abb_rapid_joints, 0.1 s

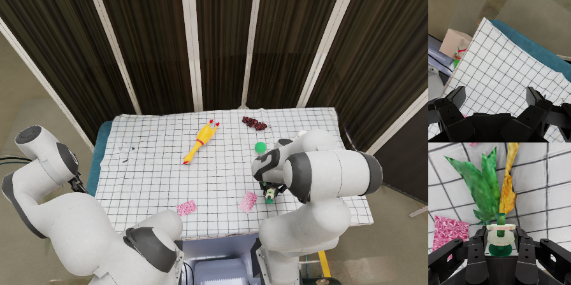R joints -1 -4 -1 -168 6 149 -41, 259 -251 41, -27 7 -96, -21 -98 -1, 37. L joints 29 -41 20 -150 14 110 -128, 210 521 315, 0 0 -100, 84 54 0, 85. Camera -198 30 1210, 54 -1 -84, -3 -100 0
T_ROB_R: MoveAbsJ [-0.9,-3.6,-1.0,-168.4,6.2,149.1,-40.8], vmax, fine, tool0;
T_ROB_R: g_MoveTo 36.6;
T_ROB_L: MoveAbsJ [29.2,-40.8,20.0,-149.8,13.8,109.9,-128.2], vmax, fine, tool0;
T_ROB_L: g_MoveTo 84.9;

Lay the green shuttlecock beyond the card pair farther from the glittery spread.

T_ROB_R: MoveAbsJ [-1.6,-18.3,-0.6,-167.9,3.6,134.4,-38.2], vmax, fine, tool0;
T_ROB_R: g_MoveTo 20.0;
T_ROB_L: g_MoveTo 85.0;
